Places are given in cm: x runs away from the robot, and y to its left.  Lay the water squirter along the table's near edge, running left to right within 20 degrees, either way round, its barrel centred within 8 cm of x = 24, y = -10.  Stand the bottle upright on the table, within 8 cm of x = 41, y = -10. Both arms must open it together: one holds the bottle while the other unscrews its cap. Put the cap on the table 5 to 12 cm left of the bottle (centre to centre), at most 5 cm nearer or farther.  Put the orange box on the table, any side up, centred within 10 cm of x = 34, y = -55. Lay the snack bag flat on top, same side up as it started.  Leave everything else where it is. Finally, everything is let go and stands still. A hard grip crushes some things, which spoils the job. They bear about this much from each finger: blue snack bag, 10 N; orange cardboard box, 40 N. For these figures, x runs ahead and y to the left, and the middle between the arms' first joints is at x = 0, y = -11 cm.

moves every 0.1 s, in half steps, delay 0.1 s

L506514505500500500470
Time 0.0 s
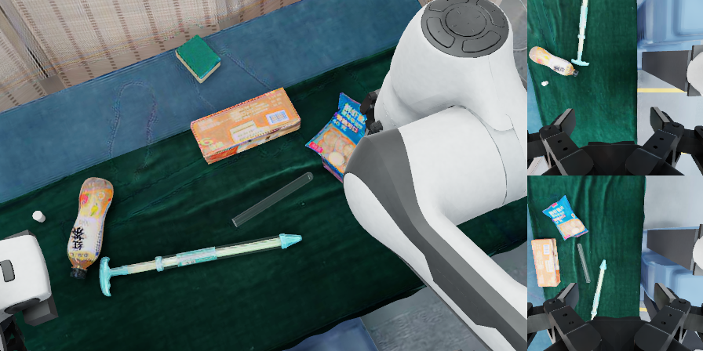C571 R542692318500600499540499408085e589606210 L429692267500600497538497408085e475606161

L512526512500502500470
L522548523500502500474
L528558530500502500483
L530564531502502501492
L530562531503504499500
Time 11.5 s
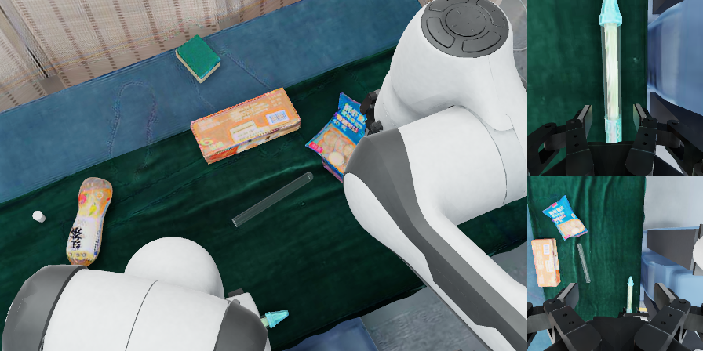C571 R542692318500600499540499408085e589606210 L479797270500600500538500408048e477632257

R494524519500500500465 L496500518
R491546535500500500468 L493498539
R489556543500500500477 L489496552
R487558547500500500486 L491496559
R487556547 L492498556
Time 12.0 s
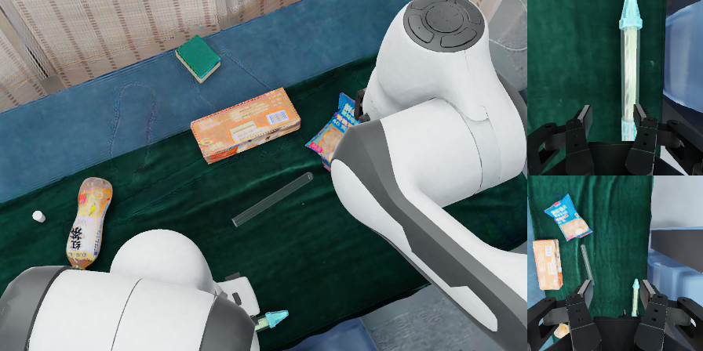C571 R540703325500600499539499408049e584602221 L477796280500600500538500408048e473632257

R487554547 L493500554501498498500
R487556547 L493498554
R487556547499498502500 L490500555
R487554547 L492500556
R487554547 L494500557
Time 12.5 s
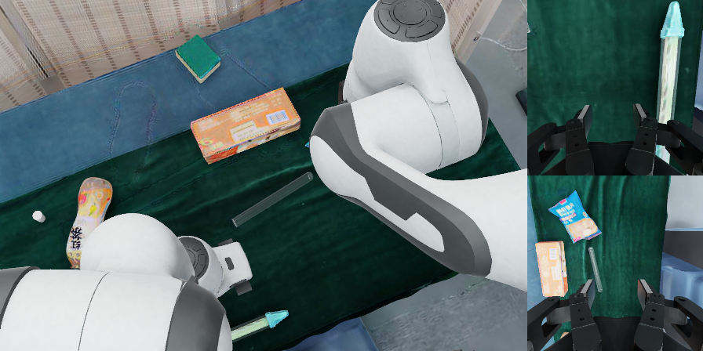C571 R537717337500600499540499408049e576599240 L475796294500600501539500408048e468632258

R484556545 L492500556
R484556545 L492500556
R486556546 L492500556
R486556546 L494500557
R486556546 L492498556
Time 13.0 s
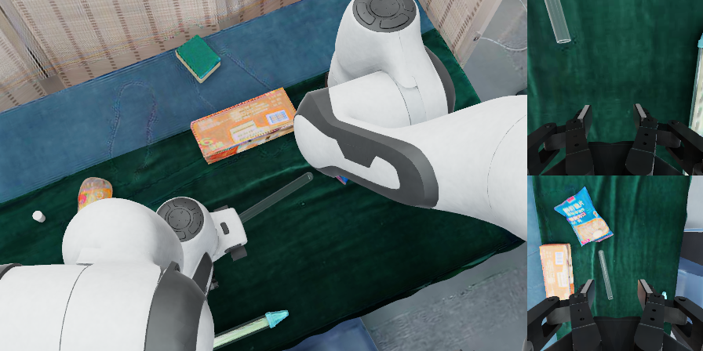C571 R534730346500600498540499408049e570600257 L472795307500600501539500408048e464634260

R486556546 L492498556499498497500
R487556547501500503500 L492500556
R487556547 L492500556
R486558546 L494500557
R484558545 L497498556
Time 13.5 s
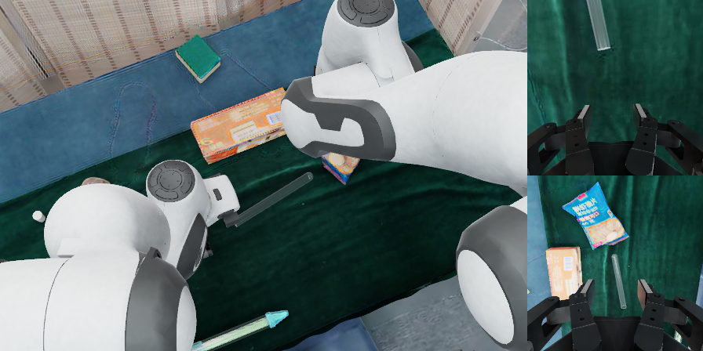C571 R531744358499600499540500408049e563606274 L470795321501600501540500408048e460638262

R483556547 L494500557
R486556546 L491500558
R486556546 L493500558
R486558546 L494500557
R486558546499498502500 L494500557
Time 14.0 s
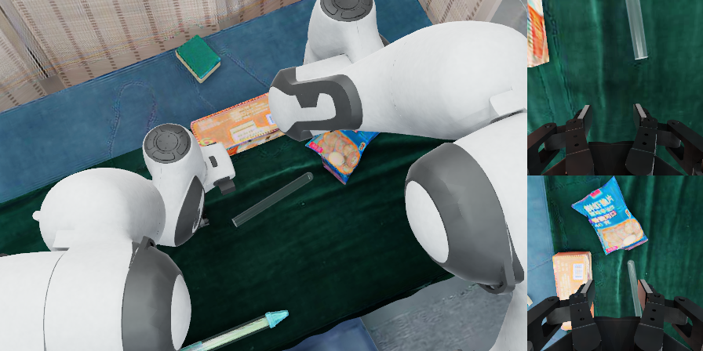C571 R527758369499600499540499408049e557616290 L467794335501600500540500408048e458643265

R486556546 L494500557501500498500
R486556546 L494498557
R484556545 L494498557
R481558546 L494500557499498497500
R485558548 L493500558
